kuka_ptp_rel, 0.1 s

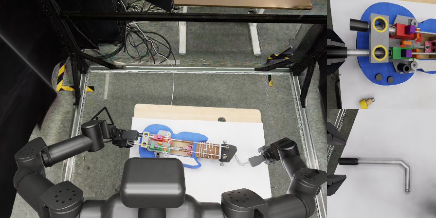R joints -32 -68 77 -58 30 -20 33, 290 -593 66, 6 -13 -99, 91 42 0, 54. L joints -44 53 -86 -103 11 28 -40, 332 149 118, -5 -41 -91, -99 11 0, 20. Camera 59 -16 1364, 36 -1 -93, 3 -100 2

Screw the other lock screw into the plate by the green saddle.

R: GRIP(54.5)
L: PTP_REL {A1 0.00, A2 -0.41, A3 -0.02, A4 -0.08, A5 0.03, A6 0.49, A7 0.11}
L: GRIP(0.0)
